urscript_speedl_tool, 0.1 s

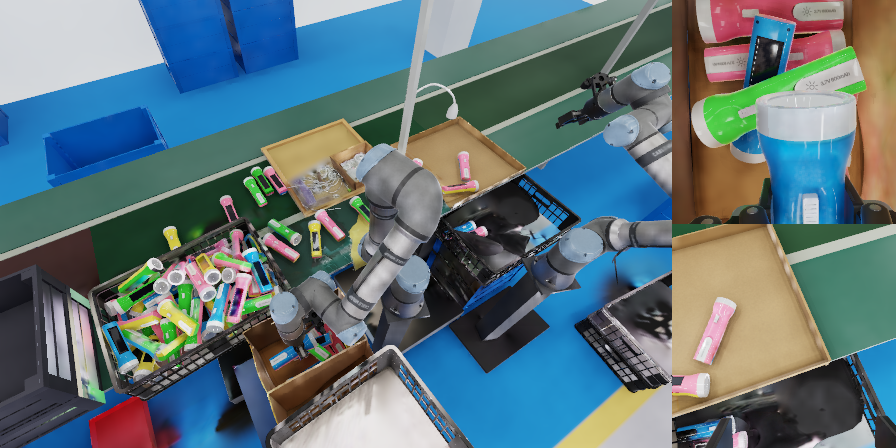R 841 771 1008, -8 88 47, 98 -2 19, 87. L -128 1151 323, 5 100 -8, 50 -9 -86, 42. Camera 1186, 0 81 59, 100 0 0

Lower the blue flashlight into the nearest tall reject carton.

speedl(in_tool([0.000, 0.000, 0.000, 0.00, 0.00, 0.00]), a=5) # right
rq_move(1) # right
speedl(in_tool([0.000, -0.004, 0.050, 0.00, 0.00, 0.00]), a=5) # left
rq_move(249) # left
